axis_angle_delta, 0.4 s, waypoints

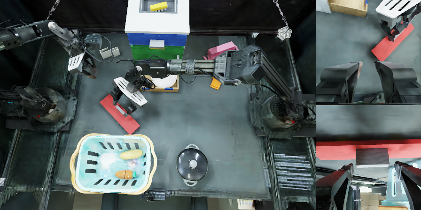R -5 168 51, -42 40 -82, -69 -73 -1, 62. L 114 267 126, -23 -42 -87, -96 -5 28, 21. Camera -244 3 777, 34 2 -94, 3 -100 -1

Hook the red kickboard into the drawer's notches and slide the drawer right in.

right position: 0.0 0.4 -1.2; rotation: -0.84 0.19 -0.50 1.2; gripper: 6.2
left position: 0.0 0.0 -0.1; gripper: 2.1
